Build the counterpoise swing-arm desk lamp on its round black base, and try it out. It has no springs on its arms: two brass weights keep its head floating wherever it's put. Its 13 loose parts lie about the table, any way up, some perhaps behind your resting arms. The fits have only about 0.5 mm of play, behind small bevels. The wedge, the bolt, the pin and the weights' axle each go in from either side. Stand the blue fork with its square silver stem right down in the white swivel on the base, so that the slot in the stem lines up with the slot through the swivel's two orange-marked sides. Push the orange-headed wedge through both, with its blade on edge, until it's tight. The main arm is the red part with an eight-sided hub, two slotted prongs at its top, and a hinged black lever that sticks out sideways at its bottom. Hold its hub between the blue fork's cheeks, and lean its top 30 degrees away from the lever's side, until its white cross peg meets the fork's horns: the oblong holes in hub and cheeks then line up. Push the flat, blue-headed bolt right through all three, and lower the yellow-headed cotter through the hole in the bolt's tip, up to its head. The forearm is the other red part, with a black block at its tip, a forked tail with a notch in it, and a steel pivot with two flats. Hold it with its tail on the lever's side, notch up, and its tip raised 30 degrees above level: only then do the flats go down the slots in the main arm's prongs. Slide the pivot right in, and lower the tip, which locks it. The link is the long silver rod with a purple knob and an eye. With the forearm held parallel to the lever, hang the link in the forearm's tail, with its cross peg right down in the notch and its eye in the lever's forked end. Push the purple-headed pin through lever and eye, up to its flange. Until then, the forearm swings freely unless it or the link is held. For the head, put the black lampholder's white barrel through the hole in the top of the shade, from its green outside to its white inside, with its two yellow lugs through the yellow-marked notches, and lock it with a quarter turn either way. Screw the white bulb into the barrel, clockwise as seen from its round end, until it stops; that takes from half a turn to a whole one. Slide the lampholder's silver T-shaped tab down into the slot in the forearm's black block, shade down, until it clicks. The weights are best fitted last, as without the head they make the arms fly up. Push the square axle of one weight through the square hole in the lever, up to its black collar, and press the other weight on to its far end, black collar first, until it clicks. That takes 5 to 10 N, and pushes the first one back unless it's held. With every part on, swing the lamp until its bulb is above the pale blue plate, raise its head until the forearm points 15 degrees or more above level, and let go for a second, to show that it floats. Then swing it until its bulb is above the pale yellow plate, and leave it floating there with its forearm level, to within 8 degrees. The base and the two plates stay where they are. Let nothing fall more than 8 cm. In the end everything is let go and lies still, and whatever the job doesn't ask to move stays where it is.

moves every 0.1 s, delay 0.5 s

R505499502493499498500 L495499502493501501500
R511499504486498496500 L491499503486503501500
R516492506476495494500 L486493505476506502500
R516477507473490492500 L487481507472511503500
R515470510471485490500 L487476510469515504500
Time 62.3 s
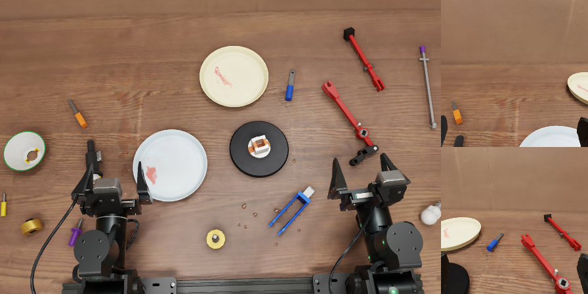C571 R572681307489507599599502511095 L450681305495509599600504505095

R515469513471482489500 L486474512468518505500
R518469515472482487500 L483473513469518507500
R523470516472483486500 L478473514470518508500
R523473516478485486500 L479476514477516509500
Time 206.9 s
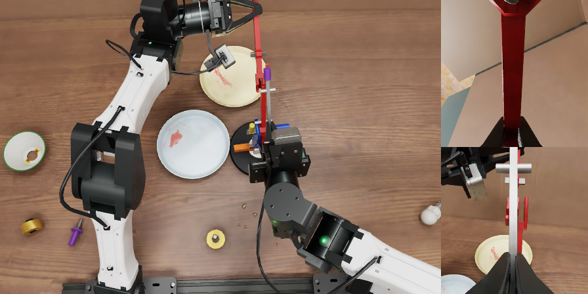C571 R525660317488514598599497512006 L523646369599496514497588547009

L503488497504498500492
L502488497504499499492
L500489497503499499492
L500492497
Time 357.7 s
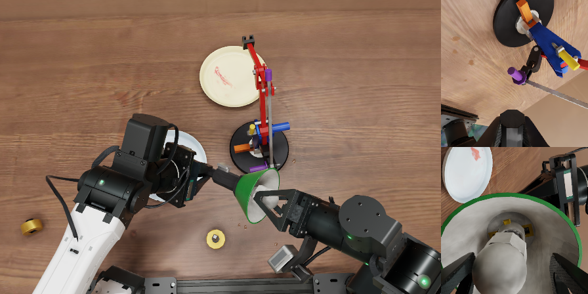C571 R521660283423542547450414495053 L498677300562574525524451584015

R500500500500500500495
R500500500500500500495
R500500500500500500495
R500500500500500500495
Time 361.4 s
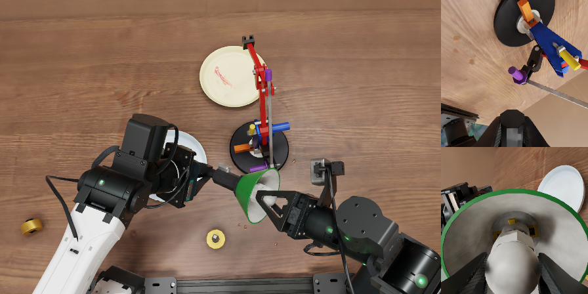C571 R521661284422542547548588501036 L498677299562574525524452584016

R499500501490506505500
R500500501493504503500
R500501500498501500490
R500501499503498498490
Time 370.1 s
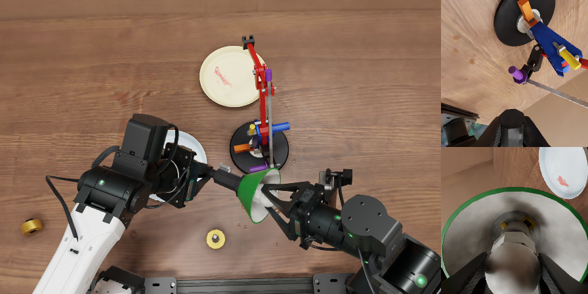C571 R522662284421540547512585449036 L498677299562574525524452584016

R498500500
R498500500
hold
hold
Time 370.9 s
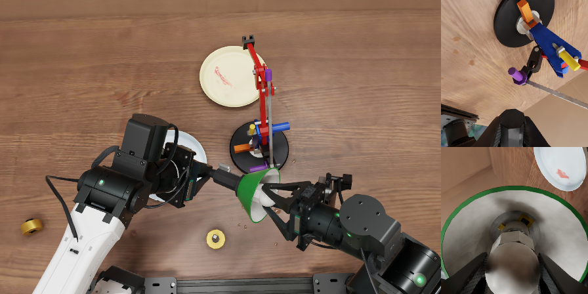C571 R522662284421540547506580441036 L497677299562574525524451584016

R501501499501499499512
hold
hold
hold
hold
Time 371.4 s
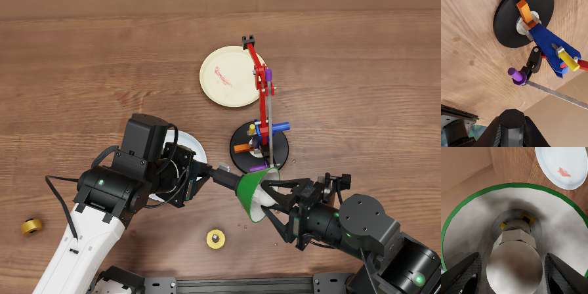C571 R521662284421539547505580440060 L497676300562574525524451584016

hold
hold
hold
hold
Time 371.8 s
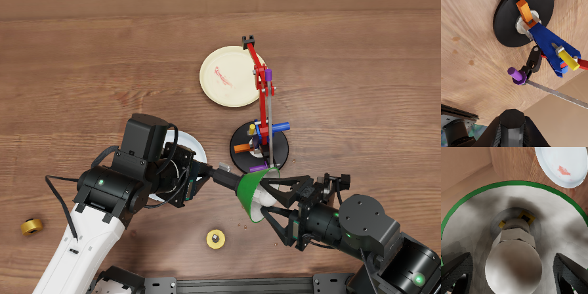C571 R521662284421539546505580440060 L498676300562574525524451584016

hold
R508497497
R516493493
R521487491
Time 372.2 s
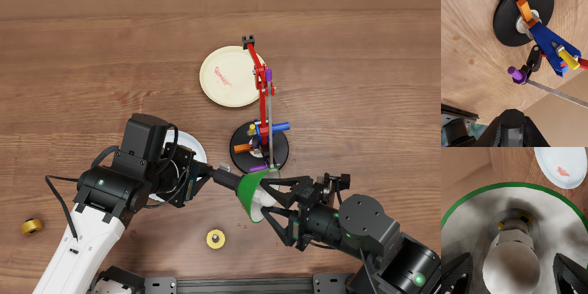C571 R521662284421540546506581441060 L498676299562574525524451584016

R521482489502500502500
R517486492502499502500
R513490497503497502500
R509495503502496502500
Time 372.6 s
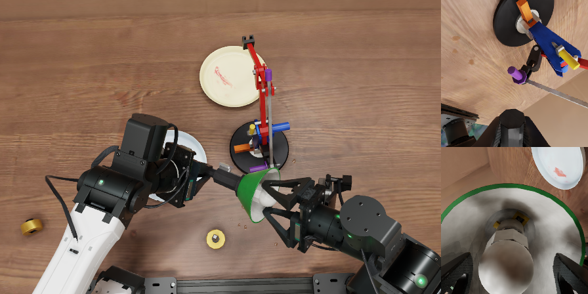C571 R524663283422542546508579440060 L498676299562574525524451584016

R507498505502494502500
R504500507502493502473
R502502509502491502473
R502506515502490502487
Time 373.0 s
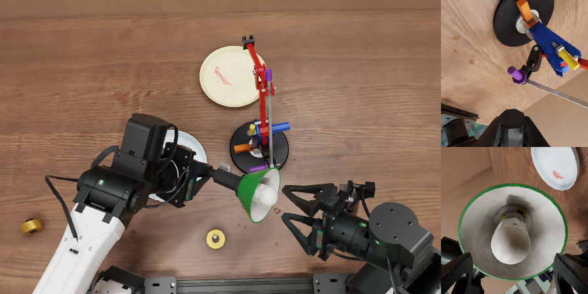C571 R531659281422540548505580441060 L498676299562574525524451584016

R502506520502490502500
R502509526502489503500
R502509530503488503500
R502508531504488503500
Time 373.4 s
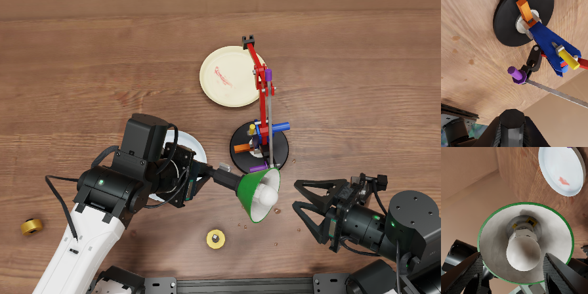C571 R535658285421538549504582443034 L498676299562574525524451584016

R501505531505488503500
R500501535506489504500
R499498541507490504500
R498500547506491504500
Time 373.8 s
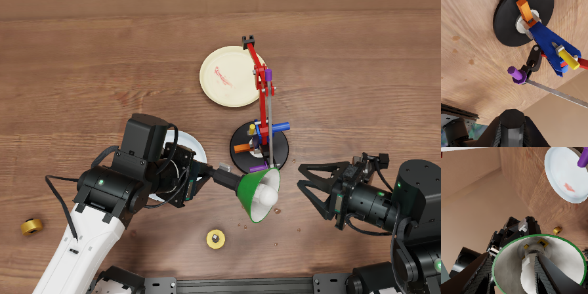C571 R538659294419536546505583445033 L498676299562574525524451584016

R497502551505492504500
R495501549504492504500
R494502544503493504500
R494501541503494503500
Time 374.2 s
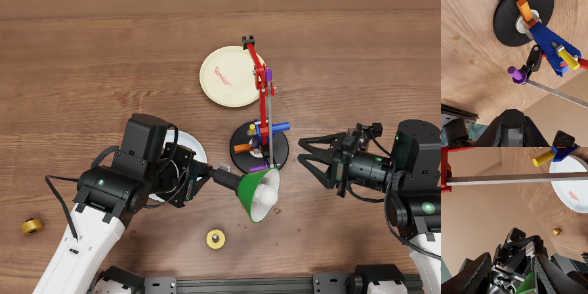C571 R539663309414532539508585448033 L498676299562574525524451584016

R494501540502494503500
R493502542502495503500
R492503544502495503500
R492504544501495503500
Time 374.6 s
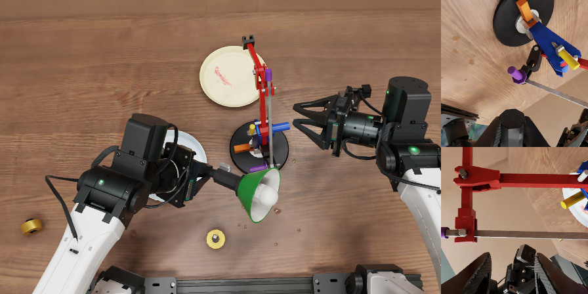C571 R538664325410528535509587451033 L498676299562574525524451584016

R490505542501495503500
R483506532501496502500
R476507522500496502500
R479506510498497501500
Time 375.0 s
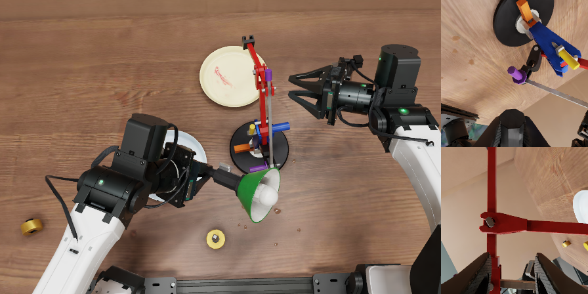C571 R537665340409525532509589455033 L498676299562574525524451584016

R488506506496499501500
R496506504496500501500
R497507504497501500500
R497507504497501500500
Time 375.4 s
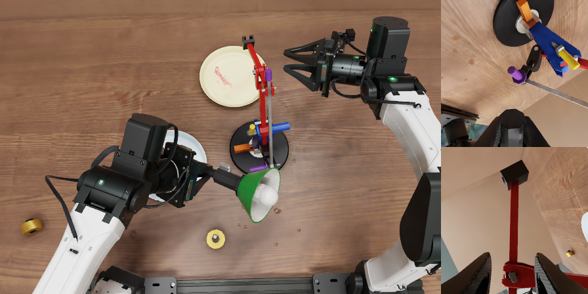C571 R534665354407522530509591459033 L498676299562574525524451584016

R497507504
R497506503
R498504502
hold
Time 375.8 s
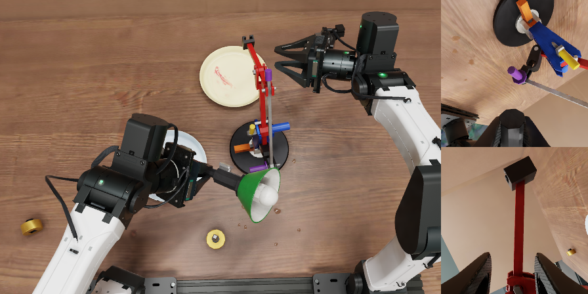C571 R531665355406522528509591459033 L498676299562574525524451584016

hold
hold
hold
hold
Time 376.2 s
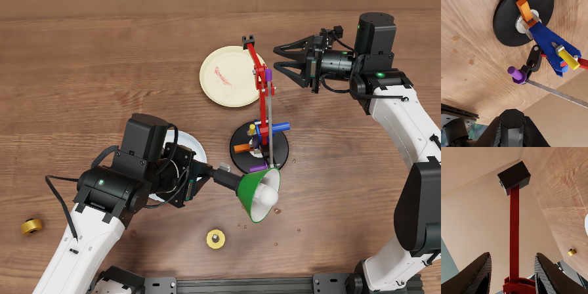C571 R530667356406522528508589456033 L498676299562574525524451584016

R491502502
R483504504
R477507505
R478508506
R484507506
R488505506
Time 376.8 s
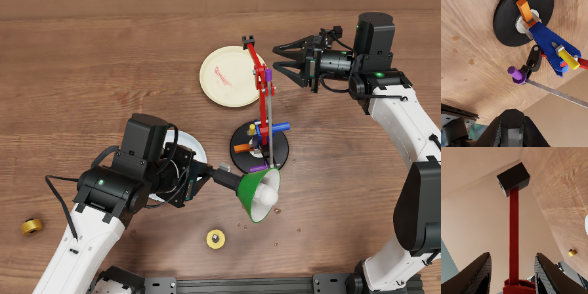C571 R530667356407522528508590457033 L498676299562574525524451584016

R494502504
R498501503
R501500502
hold
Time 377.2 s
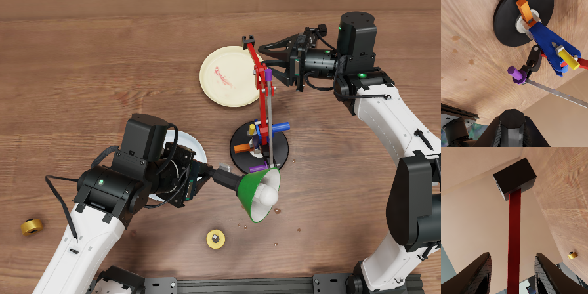C571 R522669358406522527509590458033 L498676299562574525524451584016

hold
R501501501500500500467
R501501501500500500467
R501501500500500500491
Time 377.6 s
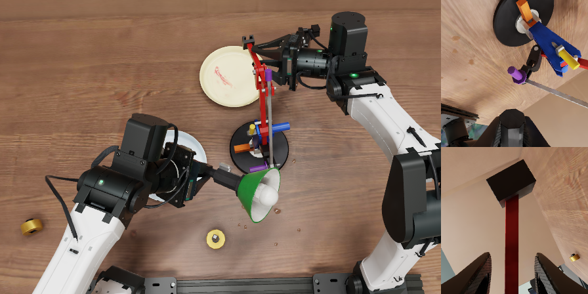C571 R520669359406522527509590457033 L498676299562574525524451584016

R501501500500500500492
R501501500500500500493
R501501500500500500493
hold
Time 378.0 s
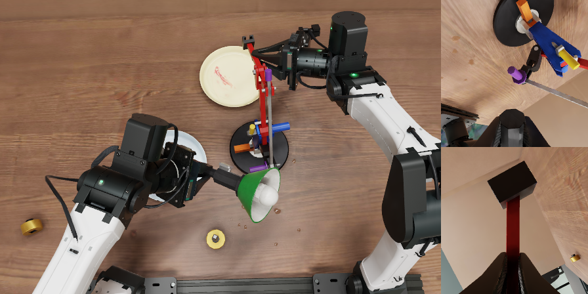C571 R520669359406522528509590456009 L498676299562574525524451584016

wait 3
L492498512506503501490
L483497525511506501490
L474494546522512503490
L470492558531519504490
L472490562538525506490
L476490560541528506490
L483489555541529507490
